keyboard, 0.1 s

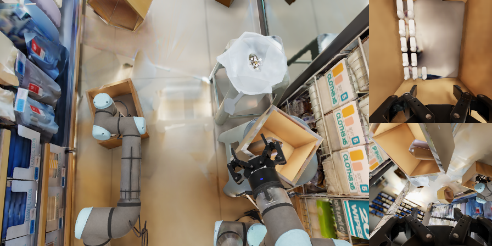R 181 754 136, -15 52 84, -85 36 -38, 88. L -334 1390 319, 7 98 -20, 96 0 29, 87. Camera 1541, 0 97 25, 100 0 0

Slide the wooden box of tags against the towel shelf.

L> d1 f5 s3 k1 l1
